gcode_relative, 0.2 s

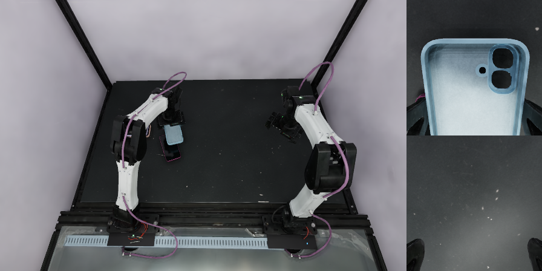R 346 -296 125, 16 1 -99, -57 -81 -10, 93. L 433 182 55, 12 5 -99, 25 -97 -2, 75. Camera -156 -1 940, 52 3 -86, 1 -100 -3

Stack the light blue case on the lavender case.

T2 G91 G1 X-1.0 Y20.6 Z0.2 A0.1 B0.0 C8.2 S69.6
